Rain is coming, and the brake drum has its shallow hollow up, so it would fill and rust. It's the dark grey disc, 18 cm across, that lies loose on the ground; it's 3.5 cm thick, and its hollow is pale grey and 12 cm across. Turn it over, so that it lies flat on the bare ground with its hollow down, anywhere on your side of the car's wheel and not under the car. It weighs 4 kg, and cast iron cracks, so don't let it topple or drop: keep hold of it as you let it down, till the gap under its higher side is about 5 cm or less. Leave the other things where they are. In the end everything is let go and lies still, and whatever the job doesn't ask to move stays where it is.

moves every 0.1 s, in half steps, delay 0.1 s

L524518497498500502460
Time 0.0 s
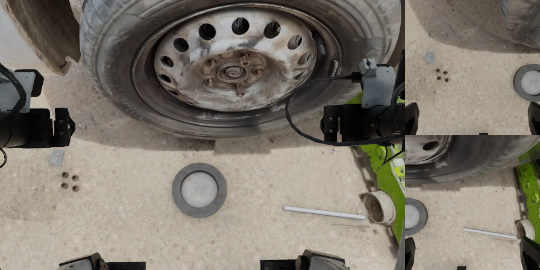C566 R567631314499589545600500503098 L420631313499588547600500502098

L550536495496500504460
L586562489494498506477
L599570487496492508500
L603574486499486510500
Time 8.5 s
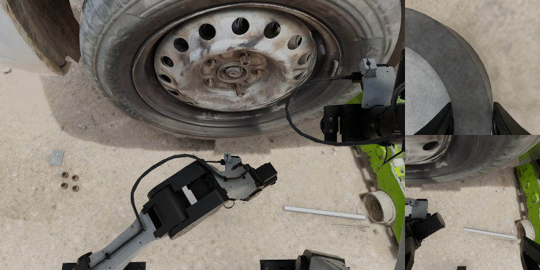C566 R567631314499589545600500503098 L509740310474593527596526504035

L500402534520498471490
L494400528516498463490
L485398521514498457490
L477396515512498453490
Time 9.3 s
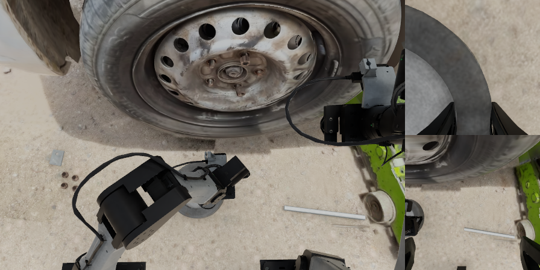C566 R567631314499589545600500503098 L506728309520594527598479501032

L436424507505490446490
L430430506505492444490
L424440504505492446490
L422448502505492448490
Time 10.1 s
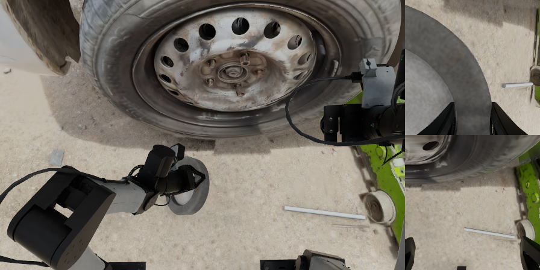C566 R567631314499589545600500503098 L490710311569566530567426506032

L419488482508500458490
L421492482508500458490
L427500482508500462490
L433504482508500464490
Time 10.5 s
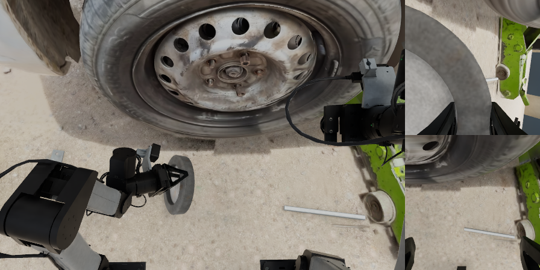C566 R567631314499589545600500503098 L479705311585542531542409507032

L441506479509500474490
L449506481509500481490
L457506482509500489490
L459506486507498490490
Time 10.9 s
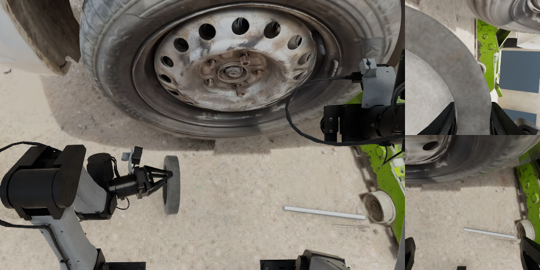C566 R567631314499589545600500503098 L471704310592524531524403504032

L463504488504496494490
L469502490502494498490
L479502491502492502490
L485504491500492506490
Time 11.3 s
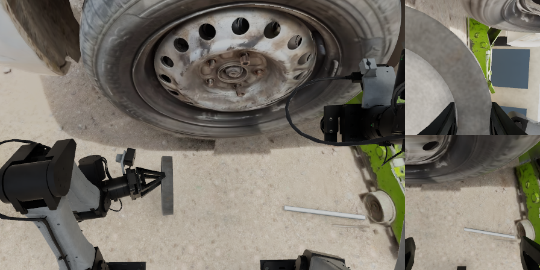C566 R567631314499589545600500503098 L467704309593519530518402503032

L488504493500492506490
L488504493500492506490
L488504493500492506490
L490504493500492506490
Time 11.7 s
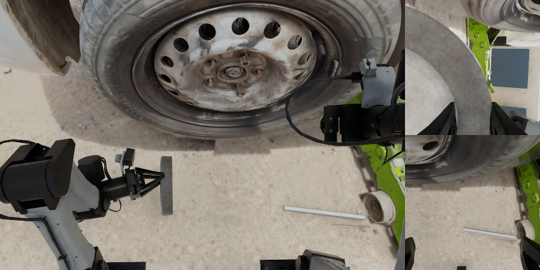C566 R567631314499589545600500503098 L467704309594518530518402503032

L490504493500492506490
L490504493500492506490
L490504493500492506490
L490504497500492506490
L490504499500492506490
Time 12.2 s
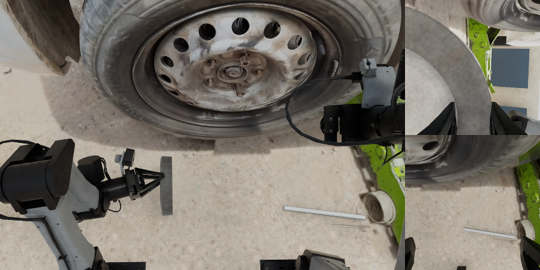C566 R567631314499589545600500503098 L467704309594518530518402502032

L490504497500492506490
L490504497498492506490
L492504496498492506490
L492504496498492506490
L492504496498492506490
L492504496498492506490
L492504496498492506490
L492504496498492506490
L496500498498494502539
L502498502500494500539
L504498500501494510540
L508496502505498522530
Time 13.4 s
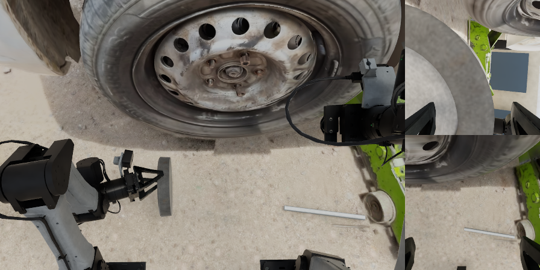C566 R567631314499589545600500503098 L466705309592520533518402508073

L510494499508502538525
L514496495509504548511
L518508491503506558500
L515522487498504566500
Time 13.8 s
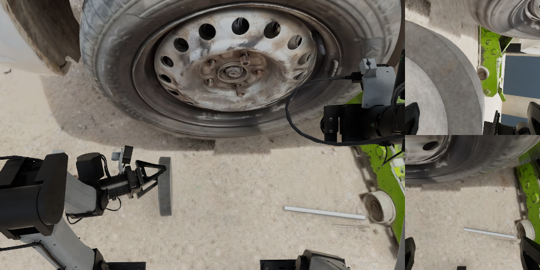C566 R567631314499589545600500503098 L467702311587535535536407505097

L513526487496504572500
L507526490496502574500
L499524490496502576500
L492522492496500576500
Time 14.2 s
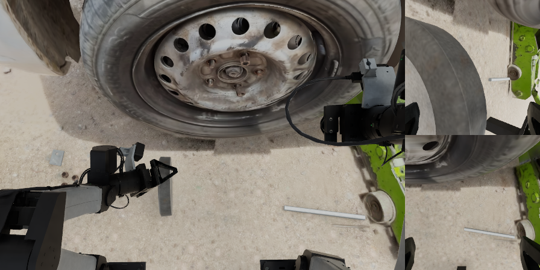C566 R567631314499589545600500503098 L470704310574559532561421506097

L486522495498500576500
L484520495500500576500
L482518497500500578500
L480512499502500576500
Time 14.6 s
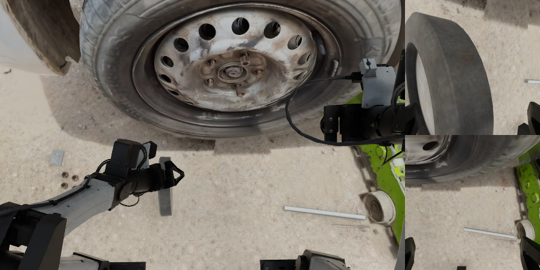C566 R567631314499589545600500503098 L471707308546585527587451507097

L478508503504498574500
L476512501502498572500
L474514497500498568500
L474508499501498564500
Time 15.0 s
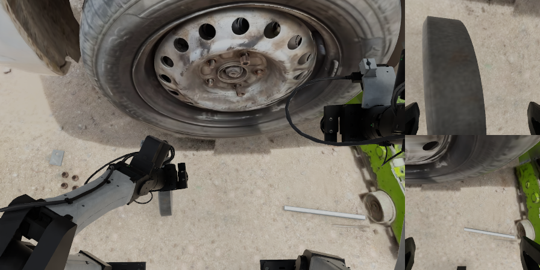C566 R567631314499589545600500503098 L471708309520594526597478505097

L476500499503498554480
L480498499504500546480
L482494499506500532489
L486494501505502520500
